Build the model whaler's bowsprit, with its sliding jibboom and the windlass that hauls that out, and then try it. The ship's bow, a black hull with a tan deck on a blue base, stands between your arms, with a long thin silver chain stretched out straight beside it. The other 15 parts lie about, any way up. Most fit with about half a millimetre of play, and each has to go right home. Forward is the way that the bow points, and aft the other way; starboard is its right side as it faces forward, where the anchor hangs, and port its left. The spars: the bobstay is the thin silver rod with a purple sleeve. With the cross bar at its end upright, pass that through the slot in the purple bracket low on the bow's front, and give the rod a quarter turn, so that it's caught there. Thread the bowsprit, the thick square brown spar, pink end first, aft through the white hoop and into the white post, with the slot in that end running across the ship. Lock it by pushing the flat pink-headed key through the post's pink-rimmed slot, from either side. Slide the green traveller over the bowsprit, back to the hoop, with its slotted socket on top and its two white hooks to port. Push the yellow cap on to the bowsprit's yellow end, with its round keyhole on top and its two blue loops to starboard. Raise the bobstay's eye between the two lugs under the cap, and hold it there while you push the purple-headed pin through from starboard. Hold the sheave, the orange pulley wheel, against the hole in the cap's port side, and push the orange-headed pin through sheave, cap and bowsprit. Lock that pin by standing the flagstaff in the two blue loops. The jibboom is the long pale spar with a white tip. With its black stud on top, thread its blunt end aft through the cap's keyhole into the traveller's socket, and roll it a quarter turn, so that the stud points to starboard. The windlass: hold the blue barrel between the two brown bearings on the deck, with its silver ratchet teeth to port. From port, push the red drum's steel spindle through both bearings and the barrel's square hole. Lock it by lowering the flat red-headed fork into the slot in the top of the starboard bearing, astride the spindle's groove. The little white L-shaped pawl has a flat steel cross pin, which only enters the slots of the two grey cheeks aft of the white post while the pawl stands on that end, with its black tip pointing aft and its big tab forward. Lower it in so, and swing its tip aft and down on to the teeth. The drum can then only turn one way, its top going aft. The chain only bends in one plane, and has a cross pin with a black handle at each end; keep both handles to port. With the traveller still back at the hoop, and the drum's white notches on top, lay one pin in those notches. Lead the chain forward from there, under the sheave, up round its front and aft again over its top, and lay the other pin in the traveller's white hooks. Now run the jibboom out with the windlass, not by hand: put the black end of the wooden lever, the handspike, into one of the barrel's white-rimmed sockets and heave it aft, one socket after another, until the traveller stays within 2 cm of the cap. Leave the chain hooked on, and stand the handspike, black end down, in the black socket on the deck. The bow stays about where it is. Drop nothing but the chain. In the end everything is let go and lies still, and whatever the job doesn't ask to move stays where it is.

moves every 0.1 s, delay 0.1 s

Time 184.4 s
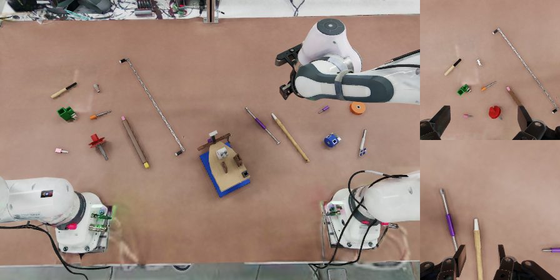C570 R578719375500600501586500551043e630592285 L379636396497600503600503493085e377592279

R467529490500494501500
R475523492500496500500
R474525491501496500500
R473525493501496499500
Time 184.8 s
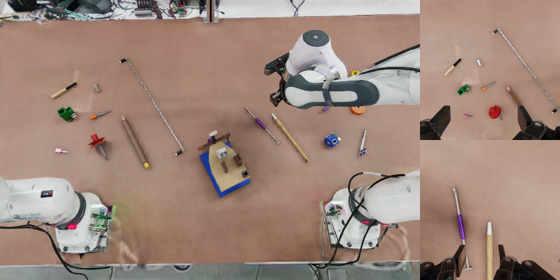C570 R570727371498600500583502556043e627593290 L379636396497600503600503493085e377592279

R471526492501495500500
R474522493501496500500
R476520496501496500500
R480516498501497500500
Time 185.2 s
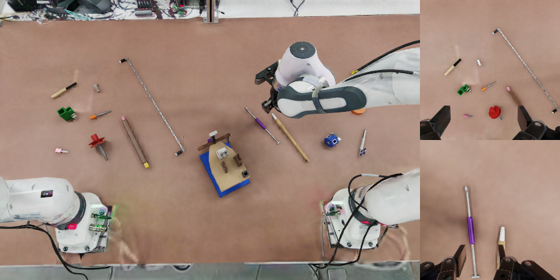C570 R563734367498600500579501561043e624595295 L379636396497600503600503493085e377592279

R481513500
R483510501501498500500
R484508502
R485507502
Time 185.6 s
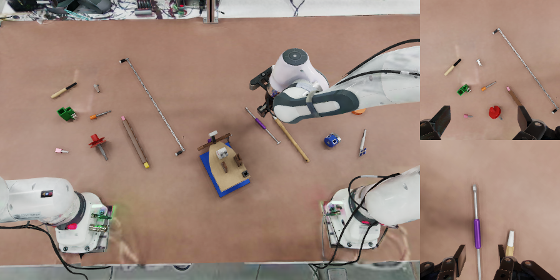C570 R559738365498600500577501564043e622597299 L379636396497600503600503493085e377592279

R486506502501499500500
R486506502
R486506502
R488505503
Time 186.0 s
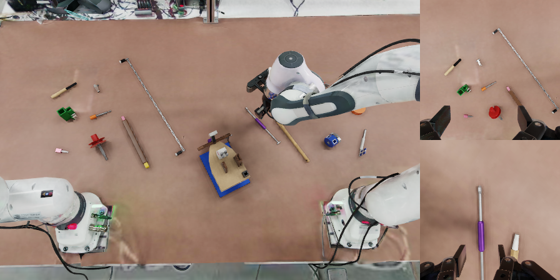C570 R557740365499600500576501565043e620598301 L379636396497600503600503493085e377592279

R490503503
R491501504
R492500504
R493499504
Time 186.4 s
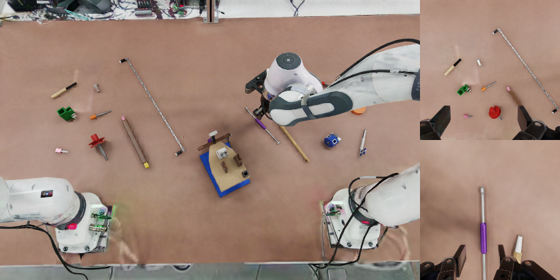C570 R556742364499600499576502565043e620598302 L379636396497600503600503493085e377592279

R493500504
R494500503
R496501502
R498501501
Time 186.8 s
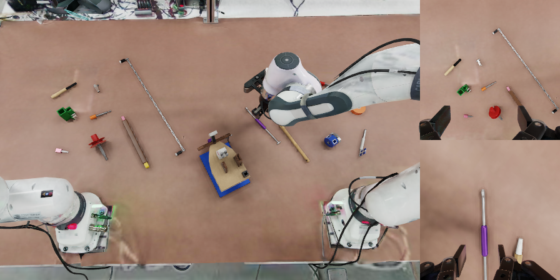C570 R555741365499600500576501565043e619598302 L379636396497600503600503493085e377592279

hold
hold
hold
hold
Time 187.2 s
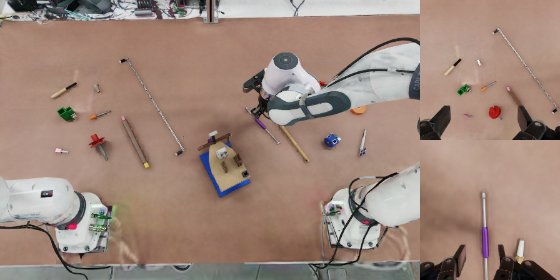C570 R554742365498600500576501565043e619599303 L379636396497600503600503493085e377592279

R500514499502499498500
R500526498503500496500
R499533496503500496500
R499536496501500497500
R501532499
